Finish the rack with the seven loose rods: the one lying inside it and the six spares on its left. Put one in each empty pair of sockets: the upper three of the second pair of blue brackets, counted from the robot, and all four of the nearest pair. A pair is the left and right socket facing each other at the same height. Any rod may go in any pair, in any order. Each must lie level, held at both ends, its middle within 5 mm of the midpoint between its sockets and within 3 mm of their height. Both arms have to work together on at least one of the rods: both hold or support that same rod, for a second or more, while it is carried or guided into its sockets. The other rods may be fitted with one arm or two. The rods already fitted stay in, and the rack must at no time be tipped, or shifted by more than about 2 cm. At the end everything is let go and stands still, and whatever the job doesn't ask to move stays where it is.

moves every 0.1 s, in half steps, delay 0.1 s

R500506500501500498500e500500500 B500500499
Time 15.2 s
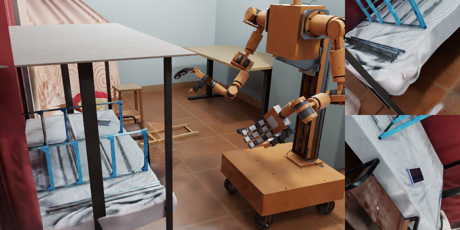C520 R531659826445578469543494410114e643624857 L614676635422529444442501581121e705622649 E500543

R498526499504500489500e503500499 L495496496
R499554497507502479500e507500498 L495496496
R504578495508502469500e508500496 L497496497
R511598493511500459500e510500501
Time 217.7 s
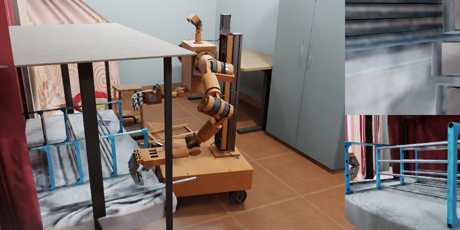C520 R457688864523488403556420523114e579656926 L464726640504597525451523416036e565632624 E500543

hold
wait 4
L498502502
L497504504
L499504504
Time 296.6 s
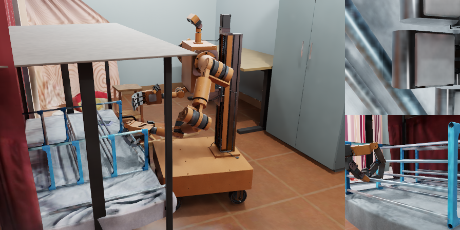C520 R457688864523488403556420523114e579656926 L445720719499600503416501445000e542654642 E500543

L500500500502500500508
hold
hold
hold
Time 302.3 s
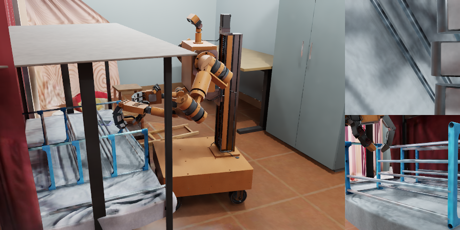C520 R457688864523488403556420523114e579656926 L437689722498600503417500445035e535641635 E500543

hold
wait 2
L492494478500494502500e505496495
L472474420500480512500e521490486
L455442347498462524500e540480473
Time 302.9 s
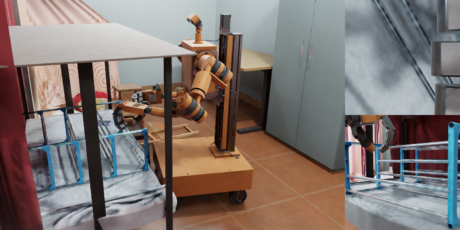C520 R457688864523488403556420523114e579656926 L436688718497600504418500442035e536640633 E500543

L456408288493450537500e553470465
L475374262491448547500e562462463
L502350267488450553500e564454463
L528336292486458554500e559452468
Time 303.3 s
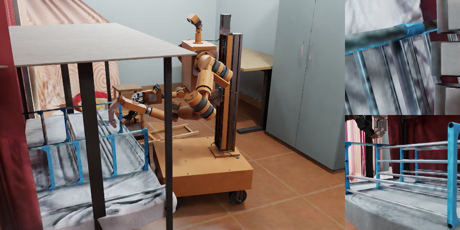C520 R458688864523488403556420523114e579656926 L428665673468594493448476418035e546633627 E500543

L544342335485468550500e552452473
L547370387487478540500e538462481
L533422441491490525500e522476490
L514472478496496509500e509492498
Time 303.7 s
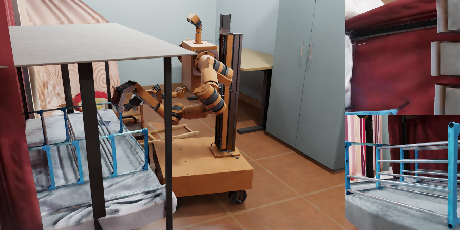C520 R457688864523488403556420523114e579656926 L437635641442577475479455413035e556625622 E500543

L503494496
L500500500
hold
hold
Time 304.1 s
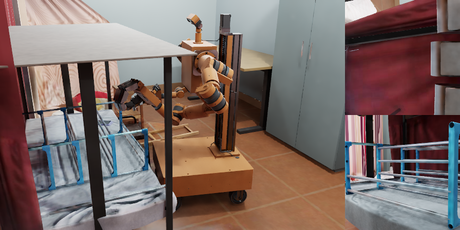C520 R457688863523488403556420523114e579656926 L438633639440576473481454413035e558624621 E500543

L494506501500502498500e498502500
L480528500499506494500e495508503
L462560499500512488500e491514506
L448590496501516482500e486522508
L443618489505518474500e484526511
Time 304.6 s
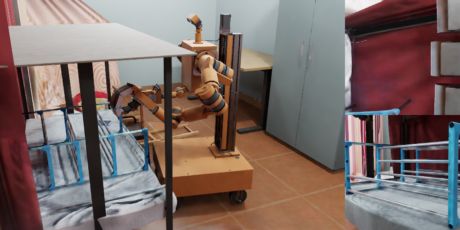C520 R457688863523488403556420523114e579656926 L432642639444580478472456415035e556626622 E500543

L447642480508518469500e483528513
L455660471513516464500e481532515
L467672461518512459500e481532517
L484674454524508460500e480532519
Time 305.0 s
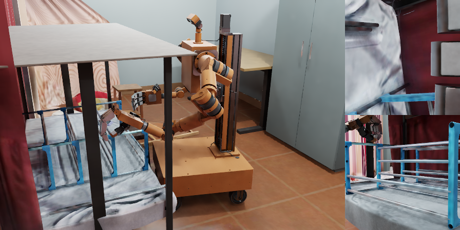C520 R457688863523488403556420523114e579656926 L422674634463593492451473417035e553632625 E500543

L501670449526504460500e480532519
L516658448528500460500e483528517
L526638450527496464500e487524516
L529610457522492472500e489520514
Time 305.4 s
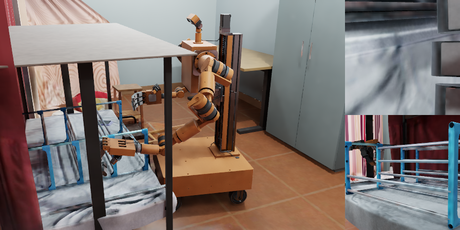C520 R457688863523488403556420523114e579656926 L423709624492599514446507416035e549638628 E500543

L526580468518492479500e492514511
L517546485512496488500e495508505
L507516495503498494500e500502502
hold
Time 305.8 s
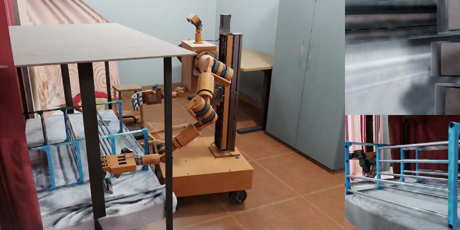C520 R457688863523488403556420523114e579656926 L428724618504597524452523415035e547641631 E500543

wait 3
L500502500
L498502502
L498502502
L500504502
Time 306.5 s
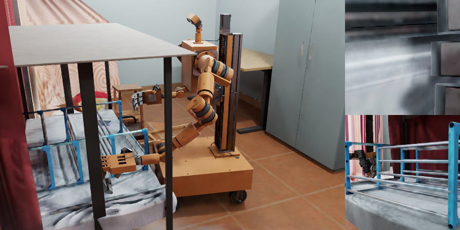C520 R457688863523488403556420523114e579656926 L427724619504597525452524415035e547642631 E500543

L499504504
L499504504
L499504504
L499504504
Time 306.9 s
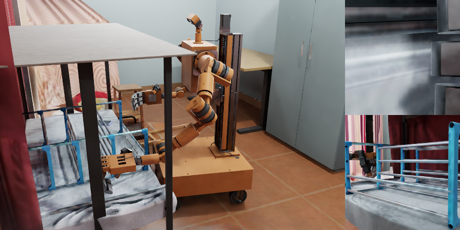C520 R457688863523488403556420523114e579656926 L427725620504597525452524415035e547642631 E500543

L499504504
L498504502
L498504502
L499504504
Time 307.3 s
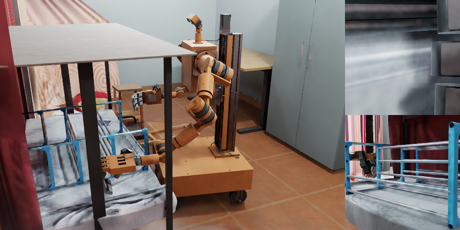C520 R457688863523488403556420523114e579656926 L427726620504597525452524415035e546643632 E500543

L499504504
L499504504
L500504502
L500504502
